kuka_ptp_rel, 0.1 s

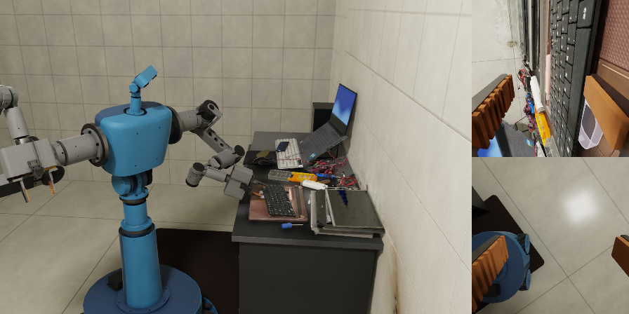R joints -102 0 112 -71 131 29, 263 -492 321, 38 -1 -93, -2 -100 0, 68. L joints 38 65 -111 19 126 -22, 408 376 77, 67 65 -37, -27 -26 -93, 46. Base. Head 36 52. Camera 1409 -946 834, -62 71 -34, 76 66 0

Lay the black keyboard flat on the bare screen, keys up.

L: PTP_REL {A1 0.40, A2 0.03, A3 1.16, A4 0.07, A5 -0.55, A6 -0.70}
